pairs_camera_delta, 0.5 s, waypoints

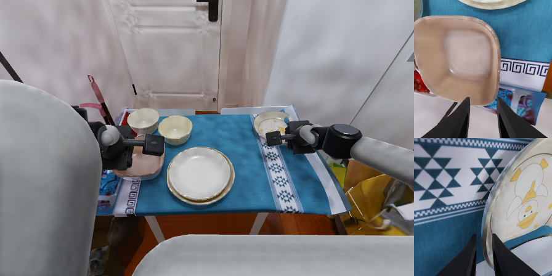R 281 19 702, -5 25 97, -9 -97 24, 16. L -203 57 520, -1 43 90, 4 90 -43, 27. Base. Camera 547, 0 -69 -72

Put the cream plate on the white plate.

R: position x=-2 y=-2 z=-1 rotation rx=+0.3 ry=-0.5 rz=-0.5 grip=-16 | L: position x=+0 y=+0 z=+0 grip=+1 | base forward=+0 left=+0 turn_left=+0.0
